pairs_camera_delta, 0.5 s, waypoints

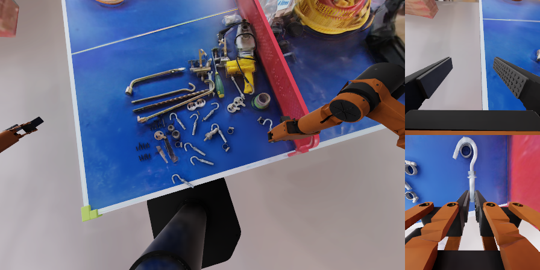R 257 15 587, 5 19 98, 100 -4 -4, 9. L -601 -41 561, -16 -50 85, 95 -31 -1, 72. Base. Camera 651, -5 -23 -97

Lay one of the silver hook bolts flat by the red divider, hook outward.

R: position x=+34 y=+36 z=-21 rotation rx=-2.6 ry=-2.6 rz=-13.7 grip=-3 | L: position x=+0 y=-1 z=-1 rotation rx=+0.1 ry=+0.0 rz=+0.0
